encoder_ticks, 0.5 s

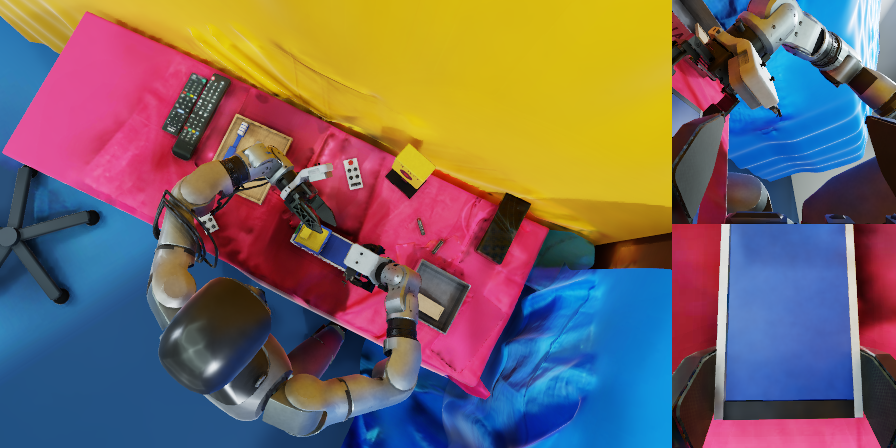R joints -60 -45 62 22 19 1 60, 266 -70 18, -11 58 -80, 99 16 -2, 66. L joints -79 47 -80 41 -97 44 -81, 274 24 161, -19 -98 0, -42 8 91, 81. Camera 184 -74 1131, 11 8 -99, 62 -78 0
1363,1535,2753,2302,2264,2063,2734,66,1154,2586,1140,2511,949,2551,1130,81

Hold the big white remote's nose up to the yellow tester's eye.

1363,1535,2753,2302,2264,2063,2734,26,1164,2575,1145,2534,925,2564,1118,82
